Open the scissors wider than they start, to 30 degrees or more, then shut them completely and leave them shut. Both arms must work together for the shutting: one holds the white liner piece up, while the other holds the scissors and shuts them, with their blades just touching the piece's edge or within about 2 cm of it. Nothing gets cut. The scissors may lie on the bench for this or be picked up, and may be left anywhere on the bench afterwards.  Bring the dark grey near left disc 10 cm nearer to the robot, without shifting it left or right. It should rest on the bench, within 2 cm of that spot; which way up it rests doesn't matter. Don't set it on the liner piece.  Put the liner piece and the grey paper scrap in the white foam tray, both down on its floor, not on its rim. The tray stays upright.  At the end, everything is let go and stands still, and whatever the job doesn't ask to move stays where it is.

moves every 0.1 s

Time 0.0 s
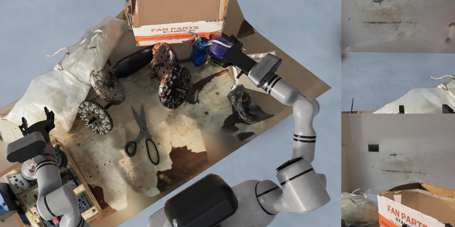C580 R538814364429527565567499574064e594805260 L406812309465556575590498544065e457801214

R496504496496502499460 L506504495498504500464
R491508493492504499460 L511509490497509500464
R486513488488505498460 L515514484495513500474e479497472
R484516485485506497475e504499498 L518516480494515499493e475495468
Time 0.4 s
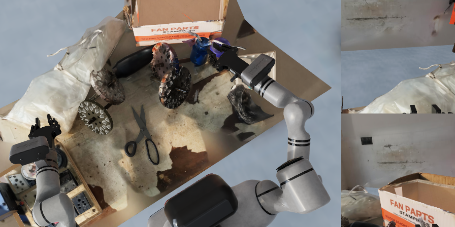C580 R533818360433538564571509569018e592806259 L412816305477560577596500529029e453801208

R480515483485506497486e505499503 L518516477493516500500
R485515484486506495495 L519516478493516500500
R483514482485506495500 L521516479493516499500
R478512480484505497500 L521516479493516499500
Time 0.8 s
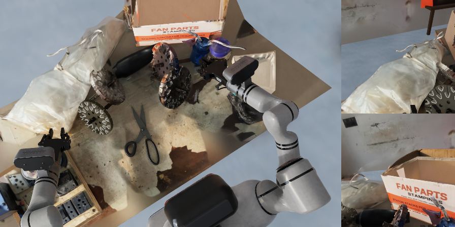C580 R527824353441555559579521558008e589806263 L421822297495567574600501505029e447798200

R478511478484505497500e490500523 L521515479493516500500
R478510477485505497500e493498527 L522515479493516500500
R481509478487504495500 L523515480493517499500
R481508477486504495500 L523514480493517499500
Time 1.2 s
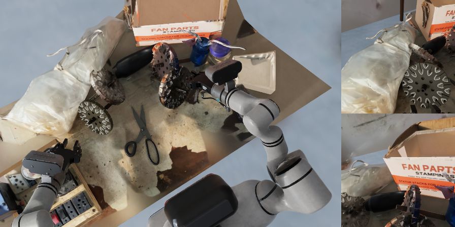C580 R519829343449571549584529545008e583806272 L431828289513573567598500481029e443796196

R478506474486504496500e481495529 L523514480494517500500
R478506474487503497500e484493529 L524514480494517500500
R483506476488503495500 L524514480493517499500
R483506475488504495500 L524514481493517500500
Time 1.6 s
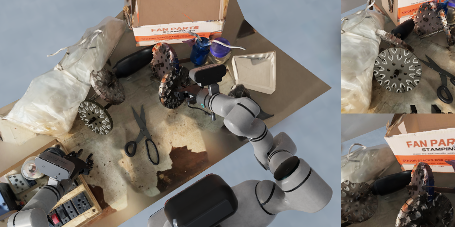C580 R511832333456582537589533533008e574804281 L441834281528579555590497457029e440794196

R479505472488503495500e476491520 L524513483494517500500
R479506471489503495500e479489520 L524514482494517500500
R482505474491502494500 L523514482493517500500
R483506474491503494500 L524515482493517500500
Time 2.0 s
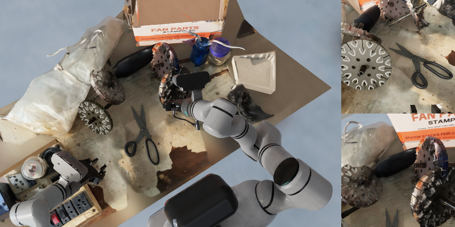C580 R504835321465590526593530522008e564800287 L451840274540583539577492437029e438792198

R481506472491503494500 L523516484494517500500
R481507471491503494500e478488510 L523518484494517499500
R481508471492503494500e481488511 L521520486494517499500
R483509475493502493500 L519522488494517500500
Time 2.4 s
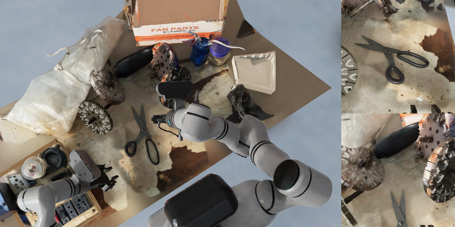C580 R498838311473595517596525514008e555797290 L459847268547585523562487422029e437791202

R482511475493503493500 L513520492495514500500
R481512473494503493500 L509518495496512500500
R481513474495503493500 L504510498498506500500
R481514475495503493500 L502502501
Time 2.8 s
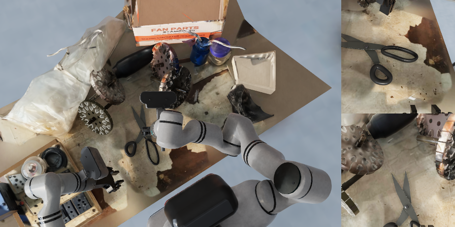C580 R490844300485599508599514505008e546792290 L463854265550586510548482414029e438791208

R482515477495503494500
R483515479496502494500
R489510487498501496500
R490508490498501497500
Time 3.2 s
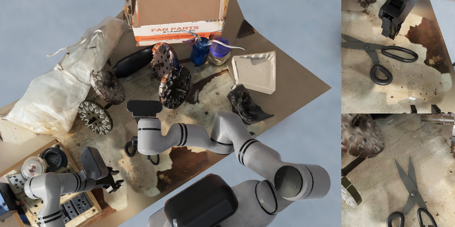C580 R485849293493600504600507500008e539786291 L463854265550586510548482414029e438791208

R491510490498502497500e489487504
R490509490499502497500e489486504
R492507495499501498500
R495504497
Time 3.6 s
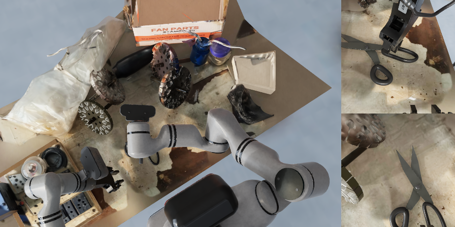C580 R482853290497600502600503498008e535782291 L463854265550586510548482414029e438791208

R496503496499501499500
R495504495e494488505
R495505495499501499500e493486507
R496503499500501498500
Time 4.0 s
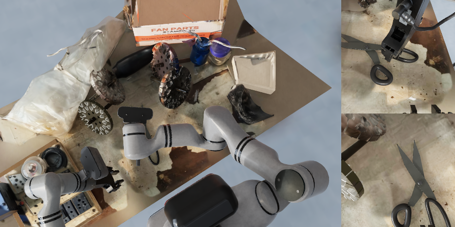C580 R481855288499600501600501496008e533779292 L463854265550586510548482414029e438791208

R496503499
R496503496499500499500
R497502496e497493503
R498500498e499494505
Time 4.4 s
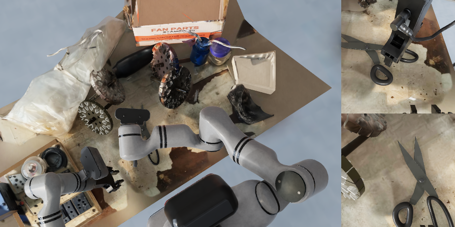C580 R480856286500600500600500496008e531777292 L463854265550586510548482414029e438791208

R499499502
R500500502
hold
hold
R501509501 L505507504504499503500
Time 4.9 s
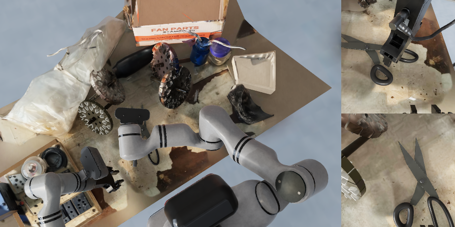C580 R479856287500600500600500496008e531777292 L463854266549587511549484414029e438792207

R502518501 L511514507508498506500
R503523499 L516520505509497506500
R502522498 L515521505509496506500
R502517498e501498502 L510520502506497503500
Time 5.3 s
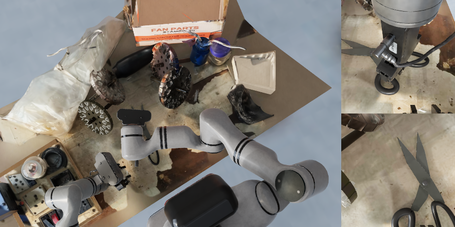C580 R480863287500600500600500496008e532779291 L468860269541588523552498415029e445797200

R501514498e500495504 L505519500
R499506501 L500514499
R499501502 L500509498
R499500501500501500533 L500505498500500501472
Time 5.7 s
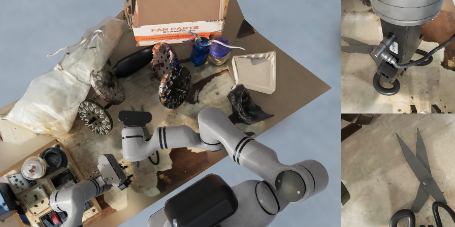C580 R480867287500600500600500496008e532778292 L469865270540588526553500415029e448799198

R499500501500501500533 L500503498499500501472
R499499500500500501524 L501501498499500500483
R500499499500500500506 L500501498500500500491
L500501498500500500491
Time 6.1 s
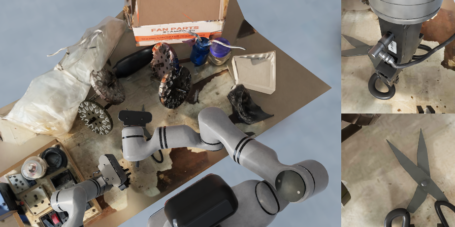C580 R480867287500600500600500495040e532778292 L469866270540588526554501416010e448799198

L500501498500500500491
hold
L500501498
hold
L499499499
R500500500500499500500 L499497499
R503500500500494500500e503494509 L497486501
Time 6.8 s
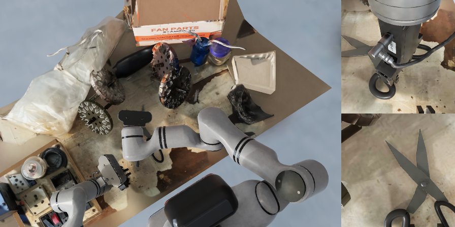C580 R480867287500600500600500496040e532778292 L469865270540588526554501416010e448799198

R506500500500490500500e505493513 L494476502
R509499504500486501500 L493474503
R511500505500484501500 L494477502
R514501506500484500500 L497487501
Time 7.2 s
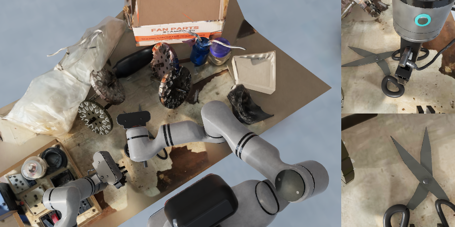C580 R484867287499600499598501519040e535776297 L467855271540588526554501416010e444797200

R514500506501483500500 L498496499
R514500507501483500500e509494514 L499501497
R514501508500483499500e508492514 L499501498
R512500510500483500500 L500501498
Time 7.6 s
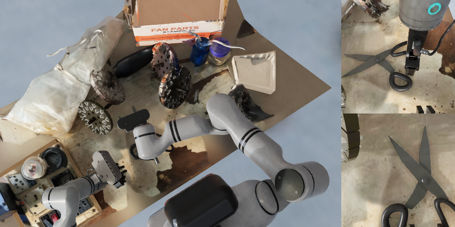C580 R489867288500600500589500545040e539775302 L467854271540588526554501416010e444796201

R510500509500483500500 L500501498
R511500509500484500500
R510500509500485500500 L500501498
R507500507500492500500 L500501498
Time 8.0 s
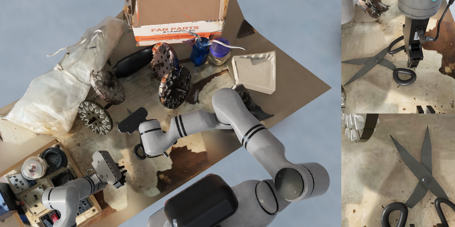C580 R493867291500600500577500564040e542774305 L467854271540588526554501416010e444796201

R506501507501493500500
R506501507501490500500
R507500508500490500500
R505500506500494500500
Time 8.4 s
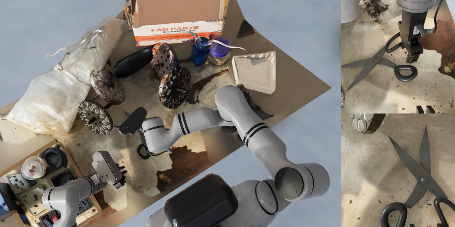C580 R495867293500600500568500574040e544774307 L467854271540588526554501416010e444796200

R505501506500494500500
R505501506500491500500e503494506
R505500507500493500500e503493506
R502499505501497500500
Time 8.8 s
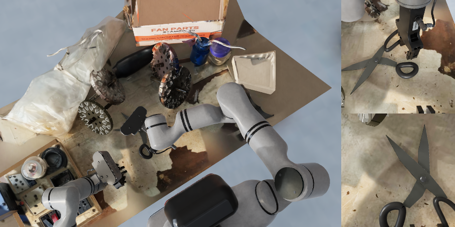C580 R496867294500600500560500580040e545772309 L467854271540588526553501415010e444796200

R501500503
hold
hold
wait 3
R499495502 L499497501499496498491
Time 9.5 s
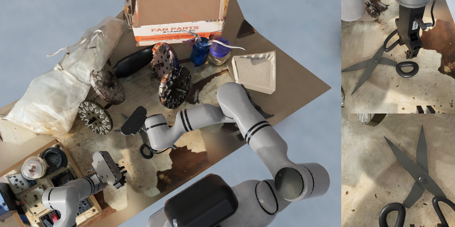C580 R496867295500600500560500580040e545772309 L467854271540588526553501415010e444796200

R498490502501500501500 L499494501499492495491
R491488506503500505524 L499492502499487493491
R485490510506500508524 L500491502498485492491
R479495515509500511516 L501490504498484491491
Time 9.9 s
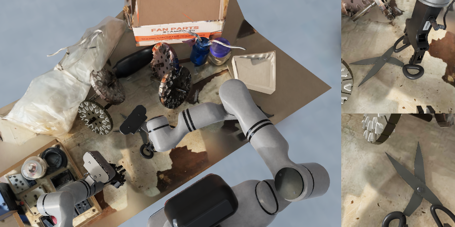C580 R493863297494600505560500580060e546770310 L466852271542585530566494425010e445797198

R475499516510499514500 L500490504498484491491
R475501516510499514500 L500490505498484491491
R478503515509499512500 L500491507499484491491
R485506509506499508500 L500492509499484491491
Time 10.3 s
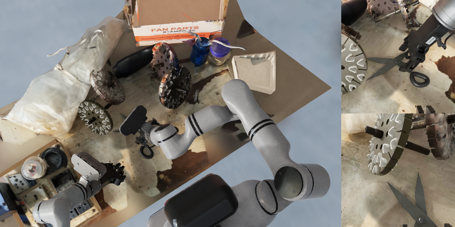C580 R483863304475595519560499580063e549772311 L465848273544581538580483443010e447799196

R491508502503499504500 L500492511498483491491
R496508500 L500493513499483492491
R498508499 L499496513499483492491
R499506498 L499498513498483492491
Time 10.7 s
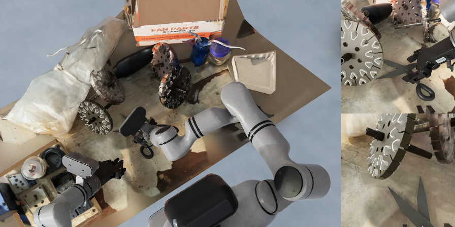C580 R480866306471593522559499581063e549774310 L465845278543577547589471464010e451801196

R500503497 L500498514499483492491
R500501498 L501500516499483492491e507503494
R500501498 L500502516498483491491e506502494
R500501498 L499502515499483492491
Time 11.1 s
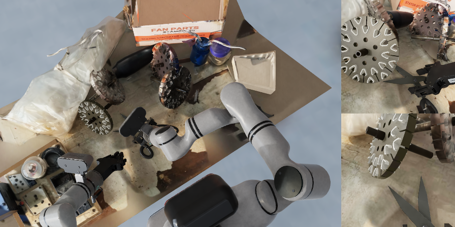C580 R480866306471593522559499581063e549774310 L465846284539573556591459491010e455803194

R500501498 L500503515499483492491
R500501498 L502504515499483492491e510504495
R500501498 L502505516499483492491e507502494
L500506515499484493491
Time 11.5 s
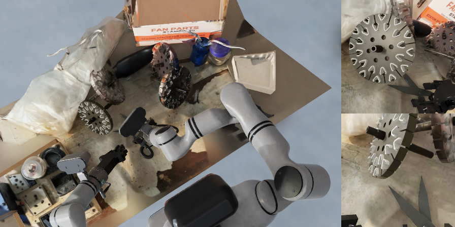C580 R480866305471593522559499581063e549775309 L465848290533571563585449513010e460804193

L500506516498483493491
L503507518499483492491
L504507519499483492491e510502499
L505510519499482491491e507501499
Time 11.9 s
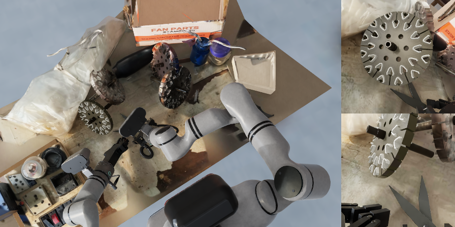C580 R480866305471593522559499581063e549775309 L466851297525569568572440535010e467806194

L502511519499483493491
L503513520499483493491
L506510520499486494491
L505507514499490495491e500500503
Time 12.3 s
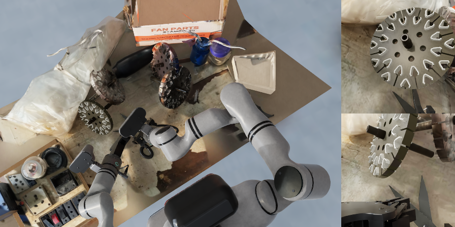C580 R480866305471593522559499581063e549775309 L467856304516569571557435550010e473807196

L502505512500494498491e494499502
L499506511501496499491
L501505510501496499491
L502503509500496498491
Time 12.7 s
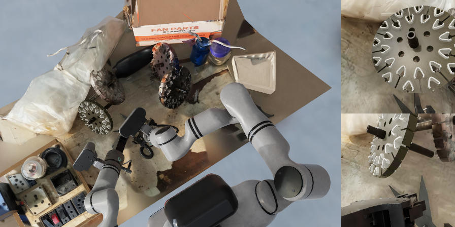C580 R480866305471593522559499581063e549775309 L467859307513569572552434554010e472807197

L503502507e488498501
L501502507e484497500
L499503506
L500503507
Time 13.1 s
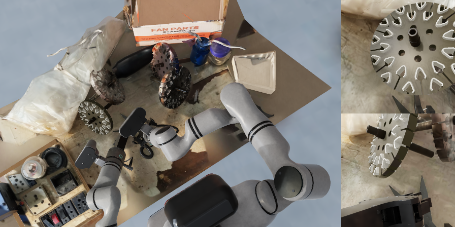C580 R480866305471593522559499581063e549775309 L468861309512569571551434555010e468807198

L501502506e486497501
L501499504e487497499
L498499502
L500498502
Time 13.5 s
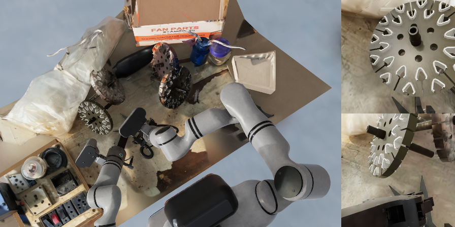C580 R480866305471593522559499581063e549775309 L468861310513569571551434555010e465806198

L500498502
L500498502
L501499502
L501499502
L501499502
L500498502
L500498502
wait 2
R500500500500500500495
R500500500500500500495
R500500500500500500492
R500500500500500500492
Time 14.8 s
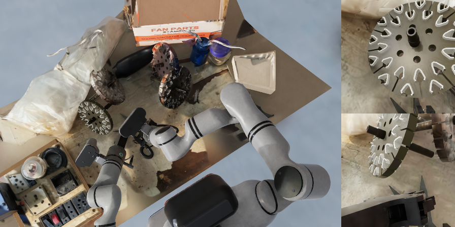C580 R480866305471593522559499581056e549775309 L468861310513569572551433555010e465806199

R500500500500500500492
R500500500500500500492
R501500500500500500492
R501500499500500500492
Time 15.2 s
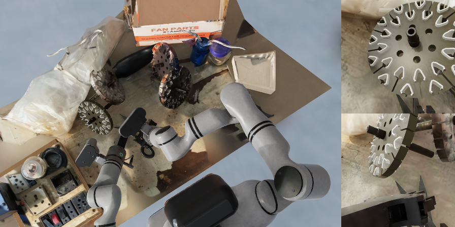C580 R480866305471593521559500581049e549775309 L468861310513569572551433555010e465806199

R500500500500500500492
R500500501500500500492
R500500501500500500492
R500500500500500500492
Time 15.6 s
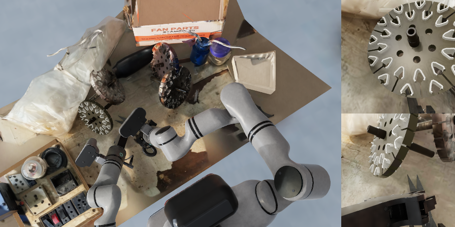C580 R480866305471593521559500581041e549775309 L468861310513569572551433555010e465806199

R501500501500500500492
R501500501500500500492
R500500501500500500492
R500500501500500500495
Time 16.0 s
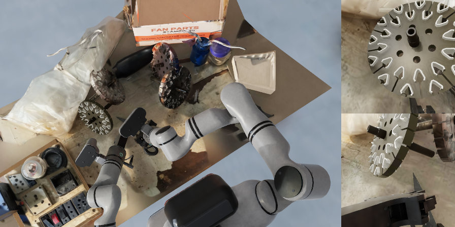C580 R480866305471593521559500581038e549775309 L468861310513569572551433555010e465806199

R501500501500500500495
R501500501500500500506
hold
hold
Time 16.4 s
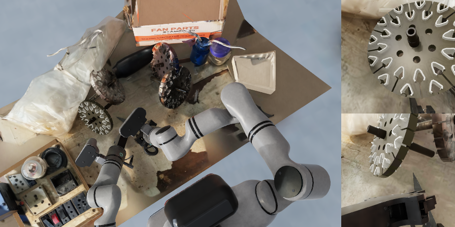C580 R480866305471593521559500581038e549775310 L468861310513569572551433555010e465806199

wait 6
R502500501
R504500501
R510500502
R515500503 Le484496497
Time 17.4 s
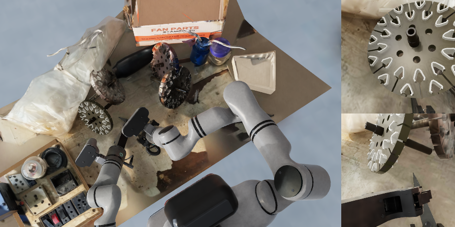C580 R483866305471593521558500581038e552775311 L468861310513568572550433555010e464806199

R519500505 Le480494497
R521499506 L498501499
R517499506
R513500505 Le488496499
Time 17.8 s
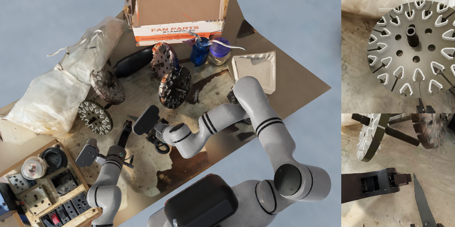C580 R490866306471594521559500581039e558775313 L468861310513568572550433555010e460805198

R506499503500501500514 L500501498499500502491e486495500
R502499502500501500514 L499501498498501504491
R500494501500500500510 L502501496496502507491
R499489500 L506502493493502510491
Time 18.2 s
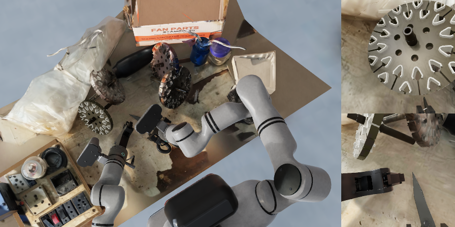C580 R492866307472594521559500581051e559774314 L468861309510571570553437557010e457804199

R503482499e506495504 L509502492492503511491e496497517
R507478498499498500500e509493506 L509502492491504512491e490494521
R517481500498497499500 L504501492490505515491
R524483503497496498500 L506500492491504514491
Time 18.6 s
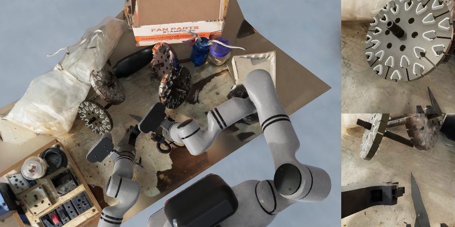C580 R496858306472594517555501583051e564770317 L471862305498581558566457562010e456802208

R528487509497495497500 L510499493491504513491
R528489515497495497500 L509500492490504514491e497490534
R529492518497495497500 L509500493491504514491e495486537
R527494520496495497500 L505499494491505515491
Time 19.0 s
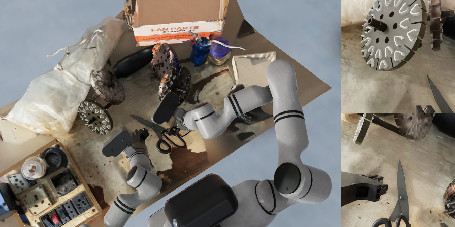C580 R508854311475596510547503588051e575763321 L475862302485587547575479562010e458799221

R526497521497495496500 L504500493491504513491
R525498523497495496500e521490501 L508501494492504512491
R525500523497493495500e517493500 L506504495494503510491e506487527
R526502525497493494500 L506505496495503507491e502485524
